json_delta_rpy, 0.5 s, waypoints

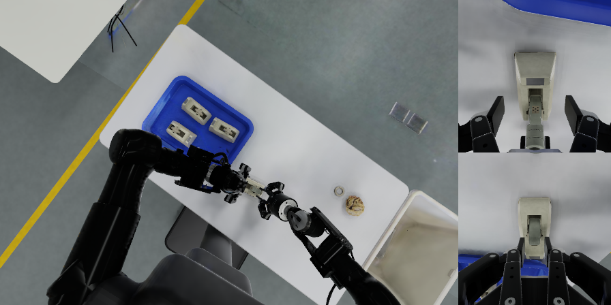R 274 -17 90, -6 41 -91, -99 -15 0, 29. L 262 55 77, 5 -34 -94, 99 15 0, 71. Camera 306 148 1003, 3 2 -100, 56 -83 0

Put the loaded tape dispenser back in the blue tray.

{"right": {"position": {"x": 8.0, "y": -47.4, "z": 38.4}, "rotation": {"roll": 0.2, "pitch": 0.1, "yaw": -0.3}, "grip": 0.34}, "left": {"position": {"x": 0.0, "y": -0.2, "z": -0.1}, "grip": 0.82}}
